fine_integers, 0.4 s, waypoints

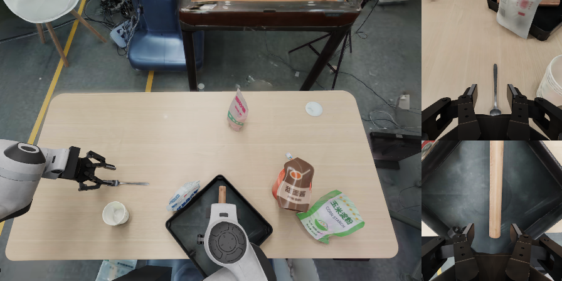R 230 -50 124, 0 0 -100, 4 -100 0, 51. L 412 354 102, 4 -69 -72, -100 -7 0, 43. Camera 235 -23 903, 38 3 -92, 7 -100 0
22971,-5006,12366,-31390,-584,-24,5126,41207,35364,10218,18392,-17200,7343,4264

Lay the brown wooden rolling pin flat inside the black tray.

done
